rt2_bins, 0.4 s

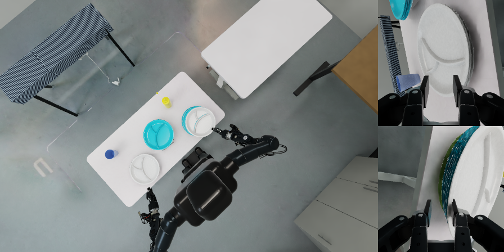R 185 -348 75, 66 22 -72, 68 23 69, 32. L 184 367 128, 78 -24 -57, -55 17 -82, 35. Camera 261 -131 1461, 7 -6 -100, -68 -74 0

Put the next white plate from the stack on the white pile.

0 129 128 135 137 104 128 216 128 128 128 128 128 128 151
